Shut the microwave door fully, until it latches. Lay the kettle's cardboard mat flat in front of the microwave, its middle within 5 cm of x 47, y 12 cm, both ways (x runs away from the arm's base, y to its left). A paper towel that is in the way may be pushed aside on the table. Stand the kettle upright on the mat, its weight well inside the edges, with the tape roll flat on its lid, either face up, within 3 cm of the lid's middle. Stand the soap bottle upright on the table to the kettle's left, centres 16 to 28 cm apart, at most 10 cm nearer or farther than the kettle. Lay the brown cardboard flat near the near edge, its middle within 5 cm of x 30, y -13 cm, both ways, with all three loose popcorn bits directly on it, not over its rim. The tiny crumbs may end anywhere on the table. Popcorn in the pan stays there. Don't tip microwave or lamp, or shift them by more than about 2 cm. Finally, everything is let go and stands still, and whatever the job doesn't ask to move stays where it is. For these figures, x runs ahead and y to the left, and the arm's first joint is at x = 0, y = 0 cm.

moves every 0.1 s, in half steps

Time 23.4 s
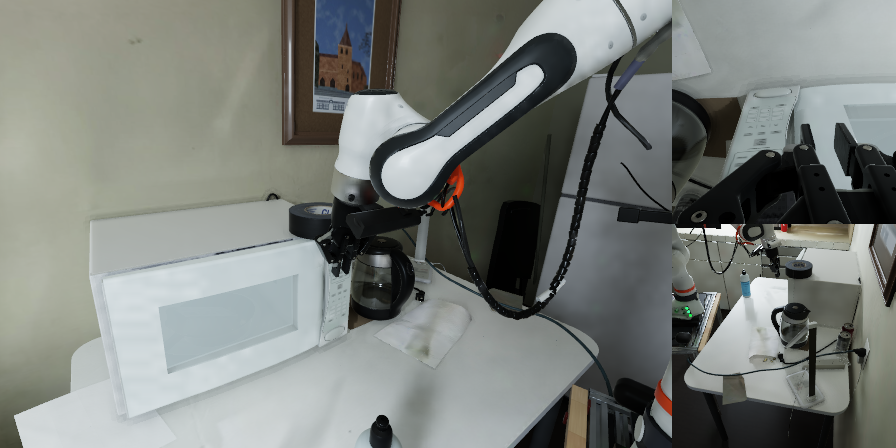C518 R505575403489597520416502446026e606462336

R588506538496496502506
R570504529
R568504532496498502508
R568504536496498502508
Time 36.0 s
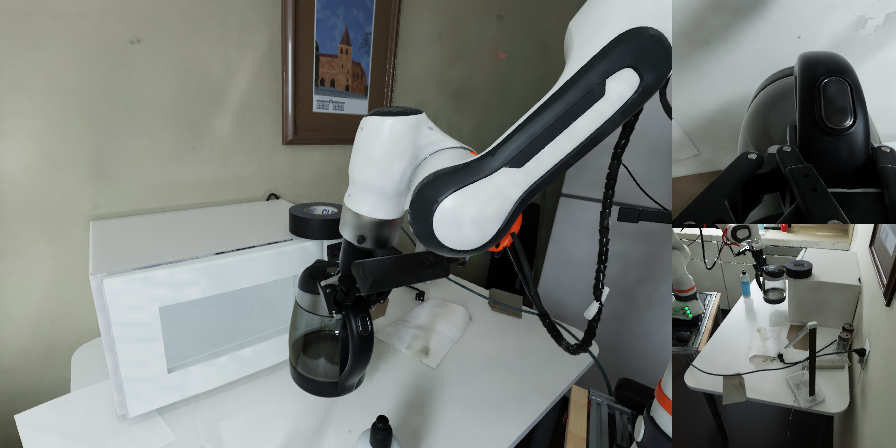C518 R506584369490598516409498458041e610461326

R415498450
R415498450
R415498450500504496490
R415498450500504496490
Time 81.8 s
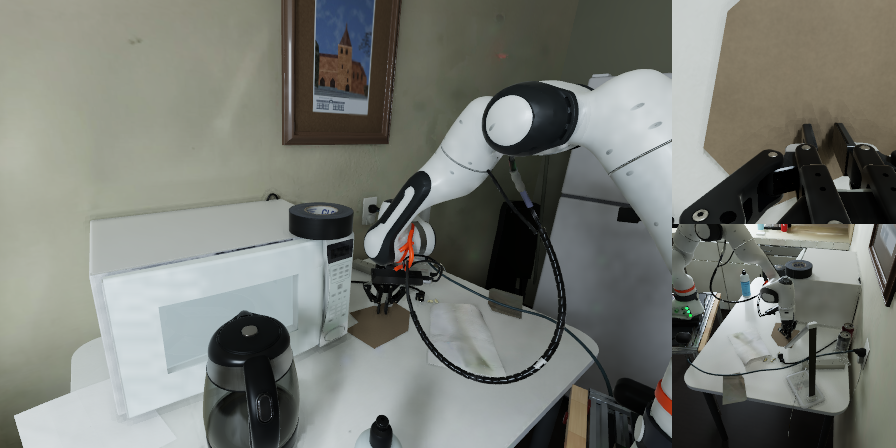C518 R539638465496600505400496499020e581497382

R544570435489500491500
R542570437489500491500
R542574437489500491500
R542572439491500491500
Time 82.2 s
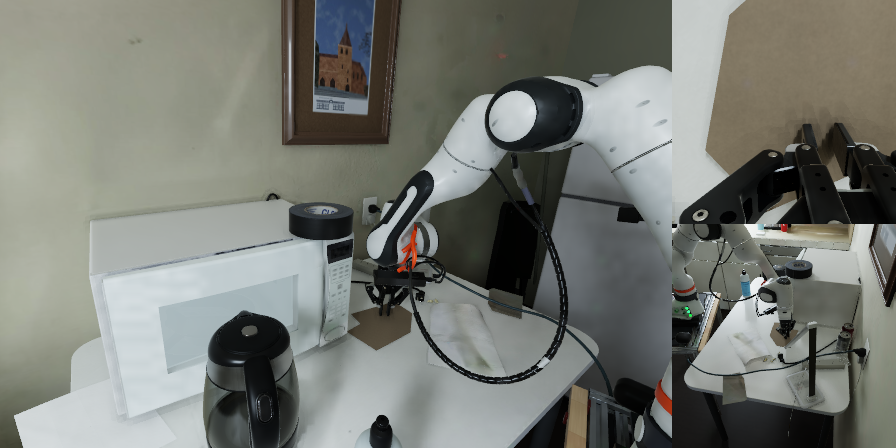C518 R541638463496600504400496500020e582495381

R542572437491500491500
R542574437489500491500
R542574437489500491500
R542574437489500491500
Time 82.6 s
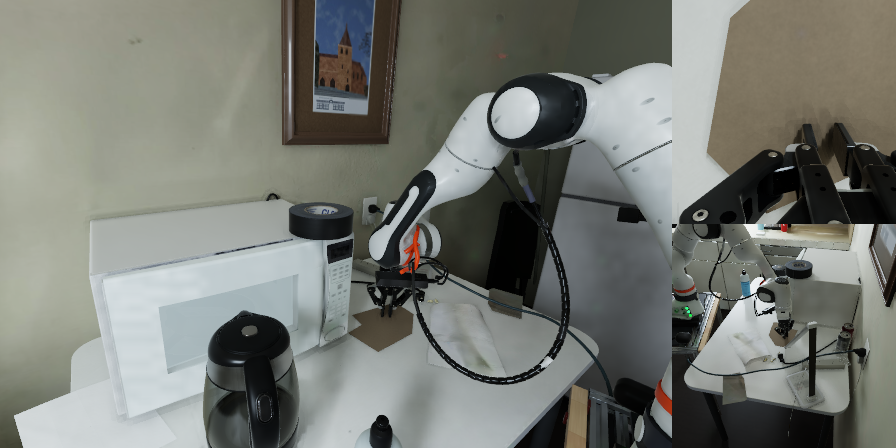C518 R542638461496600505400496500020e582494381

R544572435489500491500
R544574435489500491500
R544574435489500491500
R544572435489500491500
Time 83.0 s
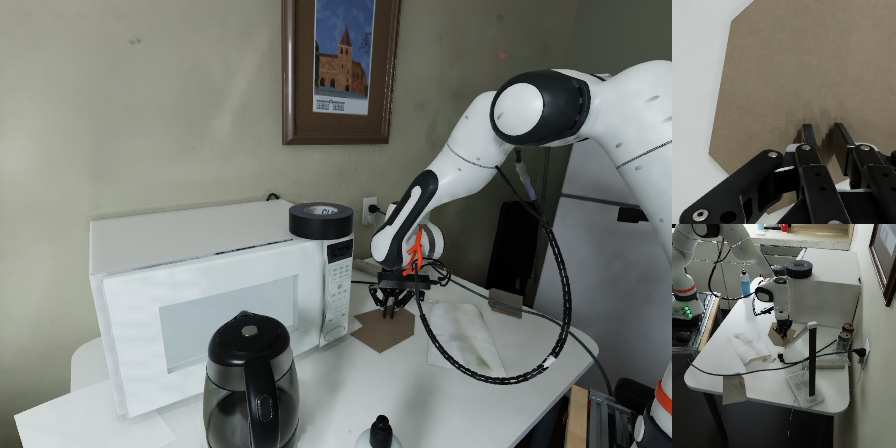C518 R543638459496600505400496501020e582493380

R544570435489500491500
R544570433489500491500
R542570433489500491500
R540570432489500491500
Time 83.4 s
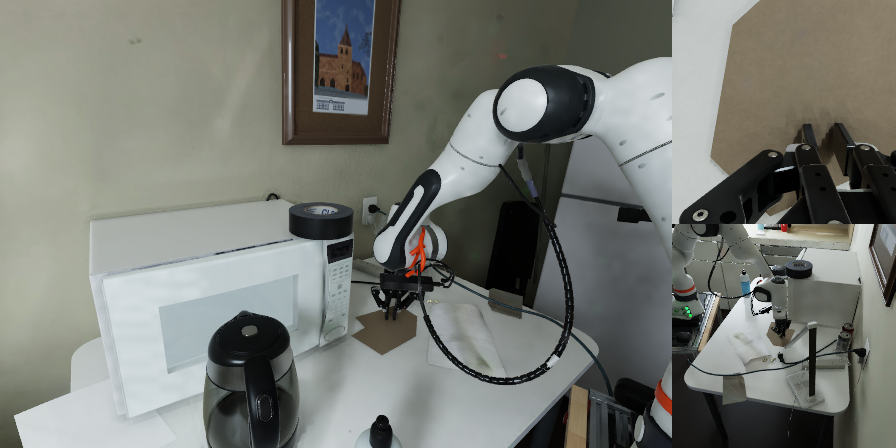C518 R544638457496600505400496501020e583492379

R538568434489500491500
R539572430489500491500e482520505
R537574428489500491500
R535572430489500491500
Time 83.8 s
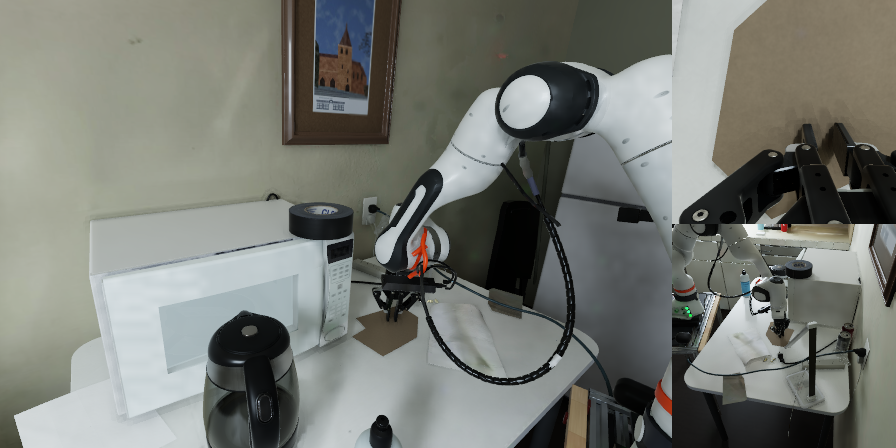C518 R545638455496600505400496502020e583491379

R533572430489500489500
R530572434489498489500
R530570438489500489500
R530568442489500489500
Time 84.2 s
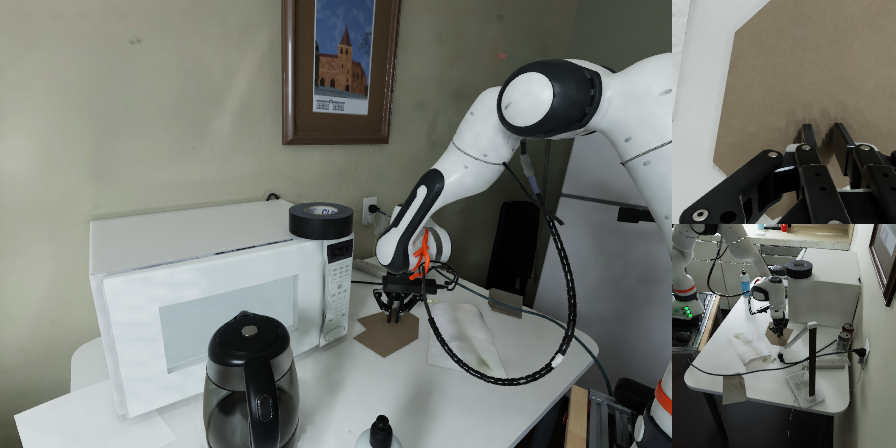C518 R545638454496600504400496502020e583490378

R528566444489500491500
R500500500500500500500
R500500500
hold
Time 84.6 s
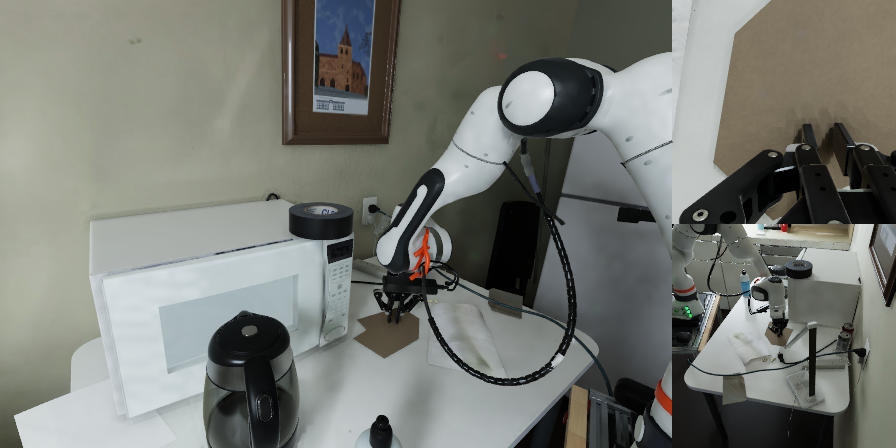C518 R545638453496600504400495502020e584490378

hold
hold
hold
hold
hold
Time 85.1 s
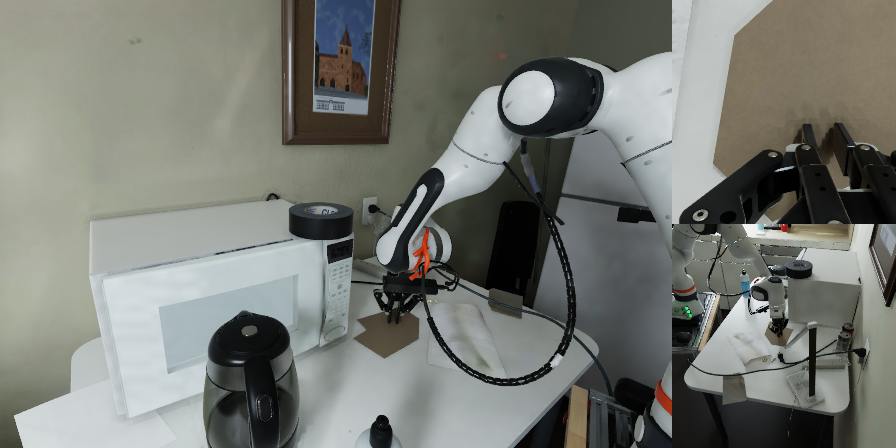C518 R545638453495600504400495502020e583490378

hold
R502502504
R502502504
R502502506
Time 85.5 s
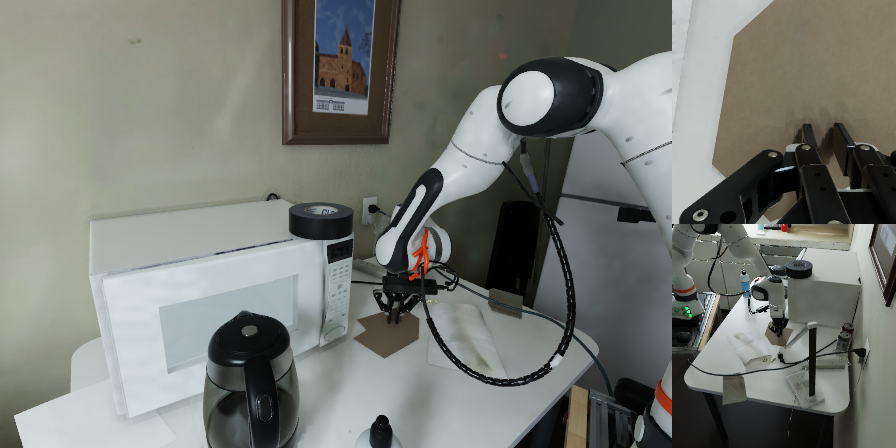C518 R545637453496600504400496501020e583490377

R502502504
R502502504
R500502504
hold
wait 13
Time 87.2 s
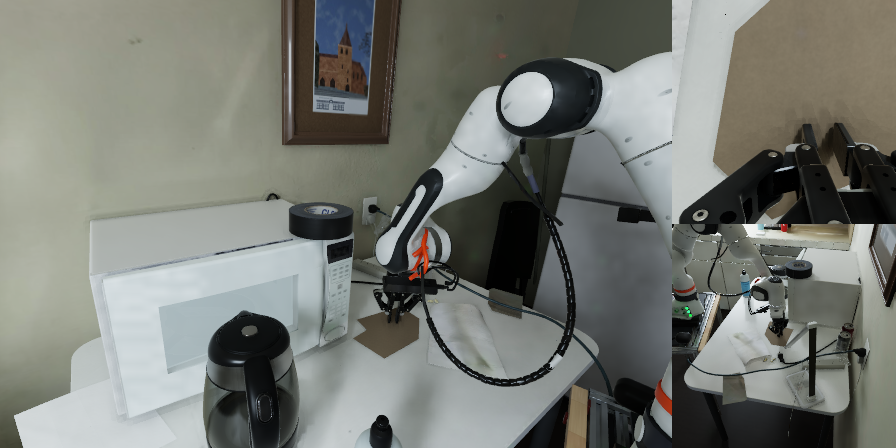C518 R545638454496600504400496502020e583490377

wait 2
R500508498496500498500
R500516498494500494500
R500524496493500492500
R500532494493500492500
R501534490495500492500
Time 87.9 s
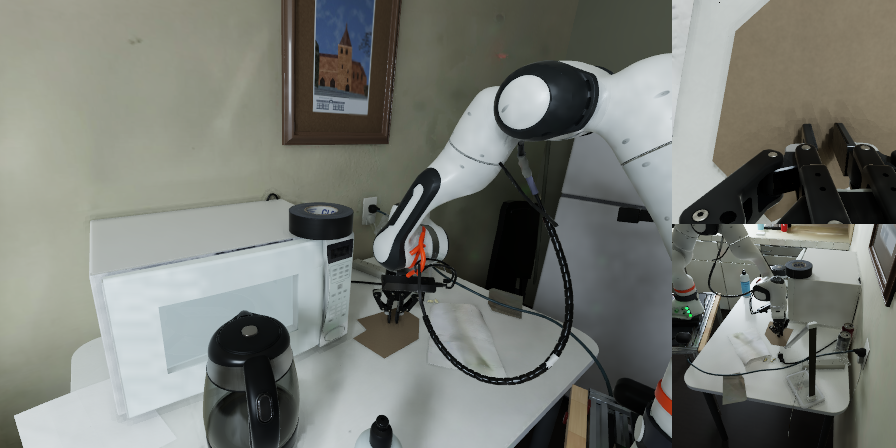C518 R545638454497600501400497501020e582491378

R501536486496500494500
R501536482498500494500
R502538476
R502538472
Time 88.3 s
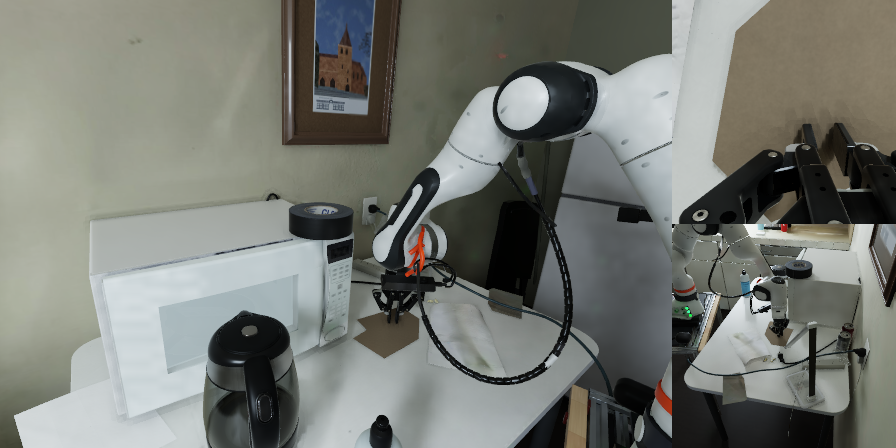C518 R545638454498600501400498501020e582491378

R502538468
R502540464
R503540458
R501540454
R501542450
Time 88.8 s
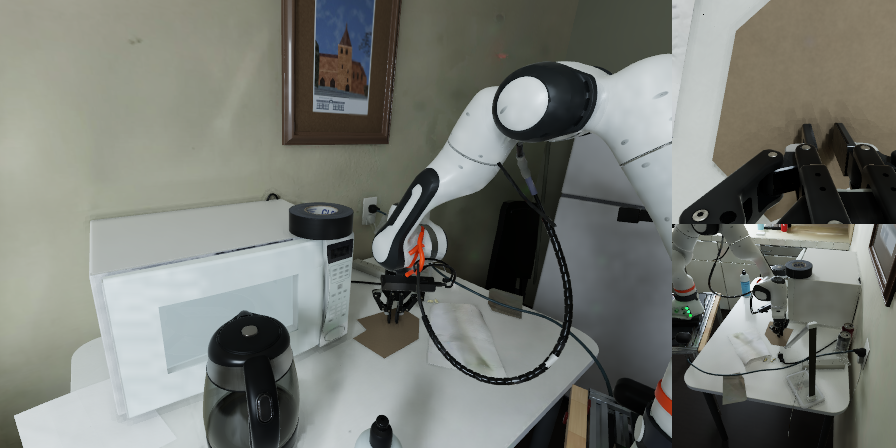C518 R545638454498600501400498501020e582491378

R501542446
R502542440
R502540436
R502538432
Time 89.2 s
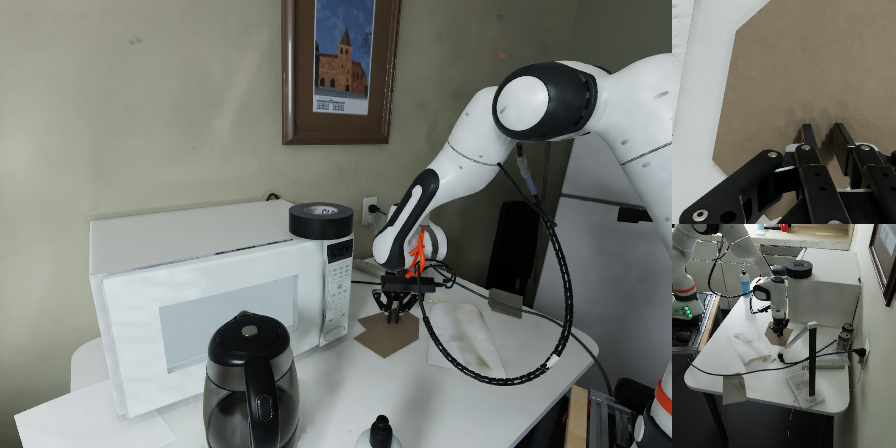C518 R545638453498600502400498501020e581491377

R503538428494502496500
R503536424494502496500
R503534418494504496500
R503534416494504496500
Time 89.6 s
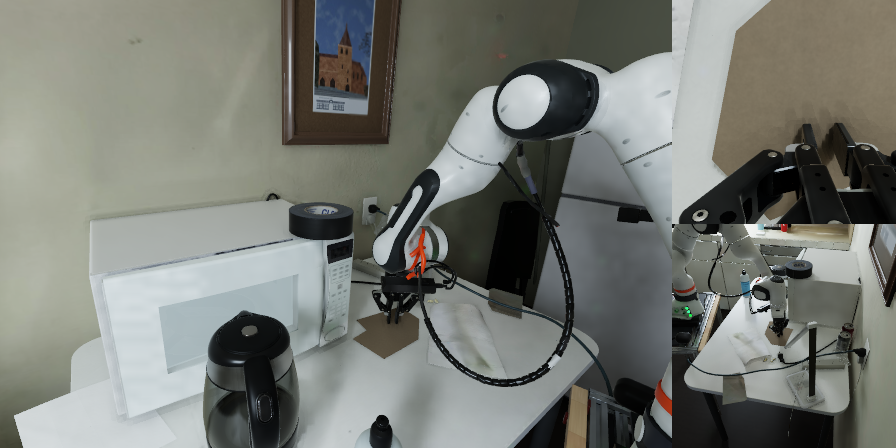C518 R545638453498600503400498500020e581491377

R506536414492504495500
R506536414492504495500
R508534414492504495500
R508532412492504495500
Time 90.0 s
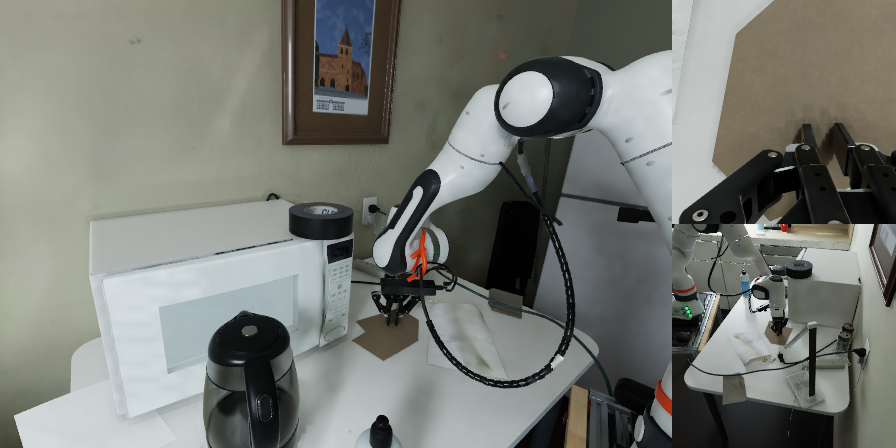C518 R544638451498600504400498500020e581490376

R508536412492504495500
R508532412490504495500
R510532412490504495500
R510534412490506495500
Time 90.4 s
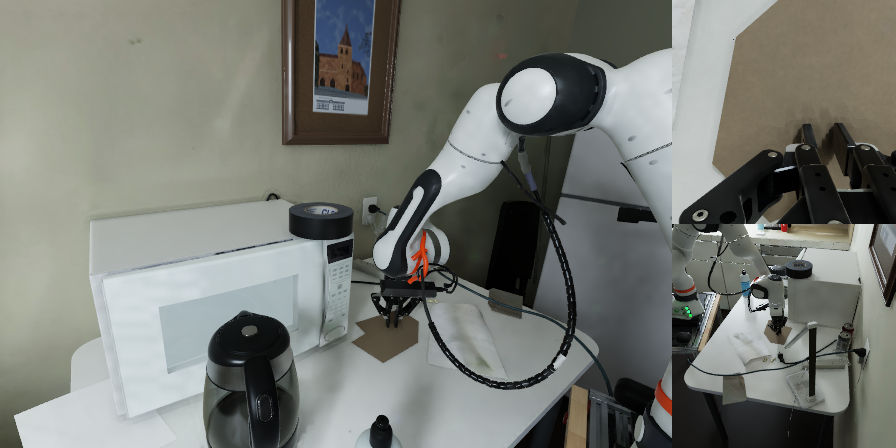C518 R544638448498600504400498500020e581489375

R510532412490506495500
R510530412490506495500
R512530413492504495500
R512534413492504495500
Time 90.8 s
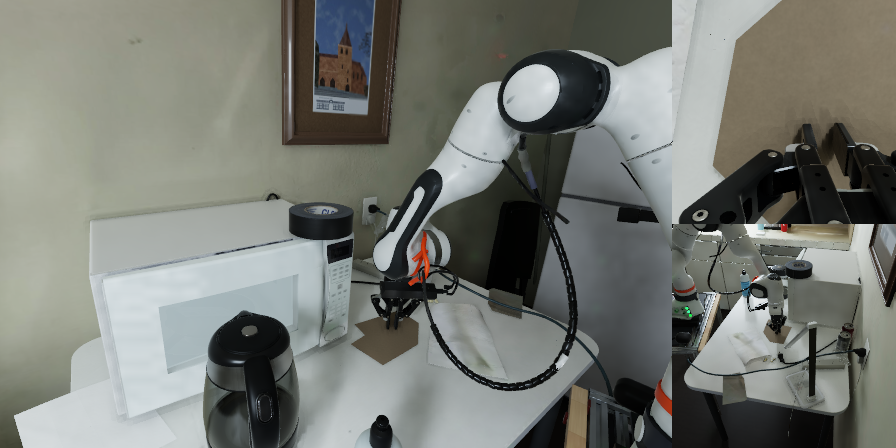C518 R543638446498600504400498500020e581488374

R512532413492504495500
R512532415492506495500
R512530413490506495500
R512532413490506495500
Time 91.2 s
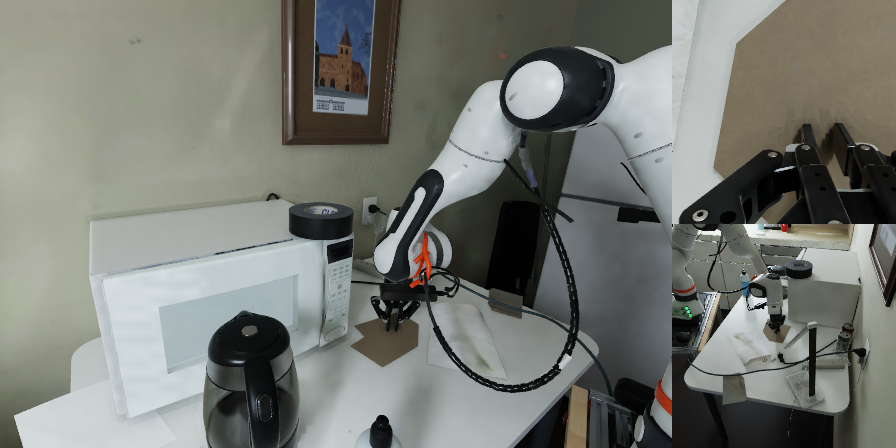C518 R543638444498600504400498500020e580488373

R512534413490506495500
R512536413490506495500
R512536413490506495500
R512536413490504495500
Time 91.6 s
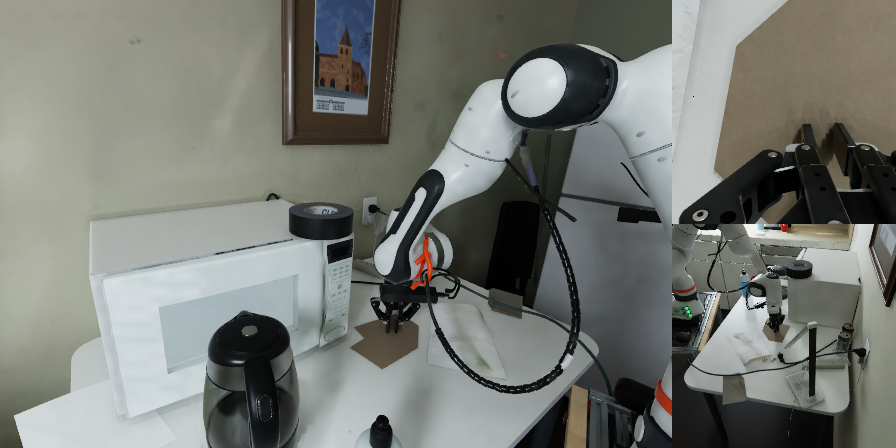C518 R543638442498600504400498500020e580487372

R512536411490504493500
R512536409490506493500
R512534409490506493500
R514536407490506495500e491494485
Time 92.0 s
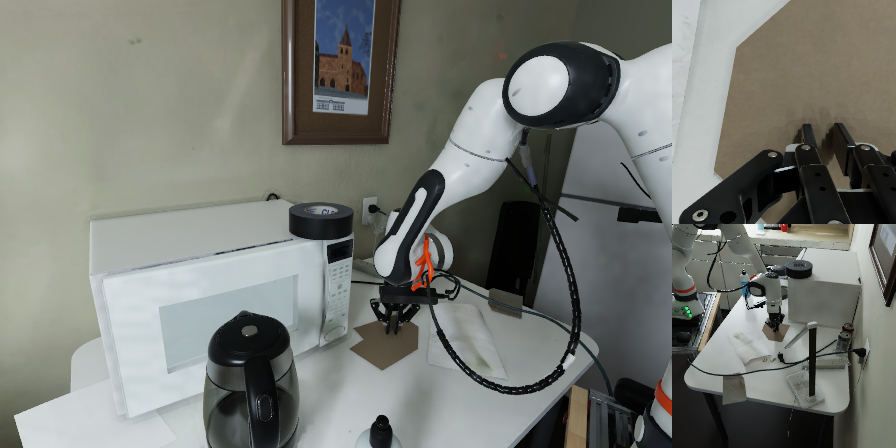C518 R542638440498600504400498500020e580487371

R514538405490506495500
R514534405490506495500
R514534407490506495500
R514532407490506495500
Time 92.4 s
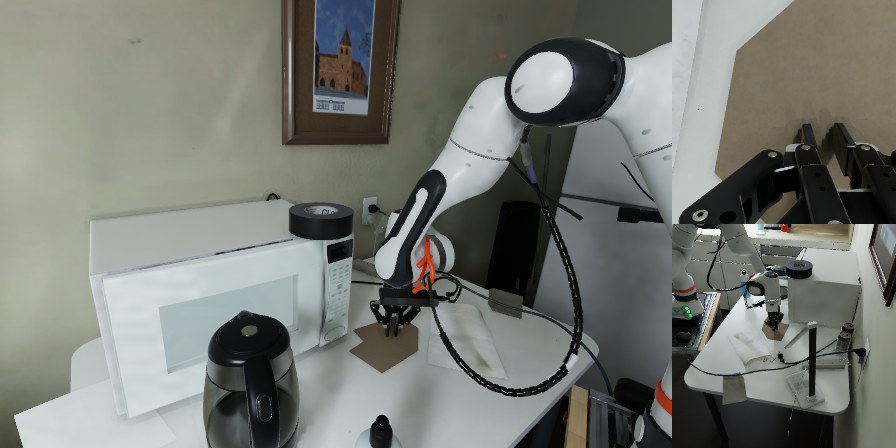C518 R542638438498600504400498500020e580486370

R514532407490506495500e493492484
R514534403490506495500
R514532405490506493500
R516536409490506493500
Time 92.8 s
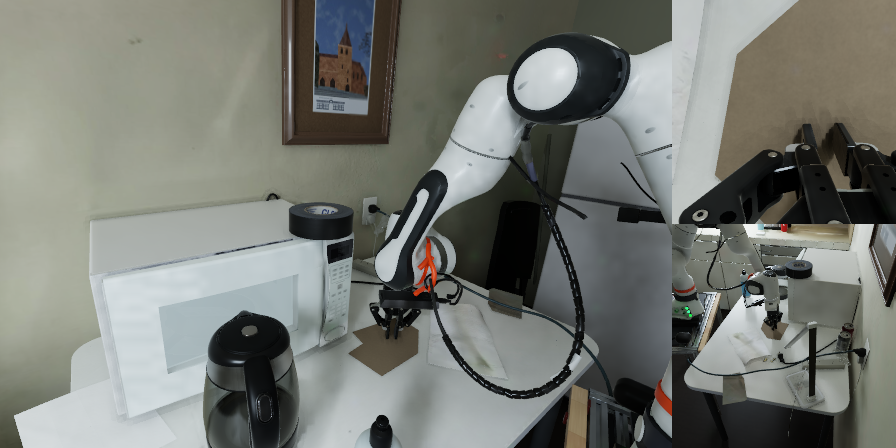C518 R541638435498600504400498500020e580485369

R516534411490506493500
R516534411490506495500
R516532411490506495500
R518532411490506495500
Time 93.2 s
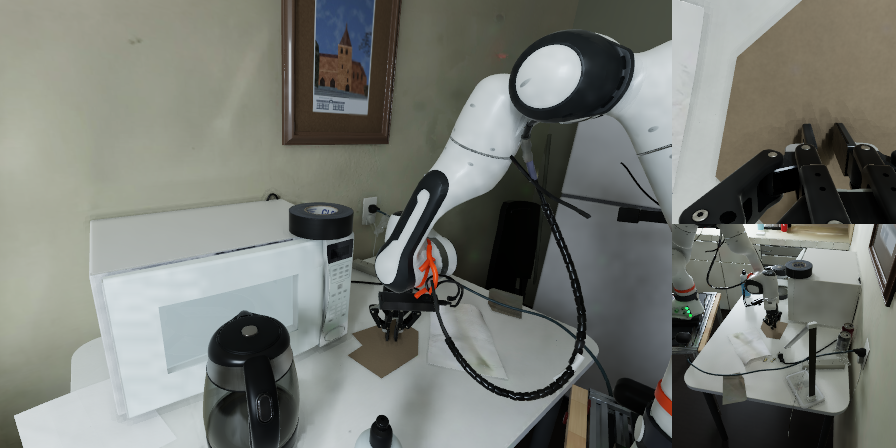C518 R541638433498600504400498500020e579485368

R516532409490506495500
R516534409490506495500
R516534409490506495500
R516534411490506495500
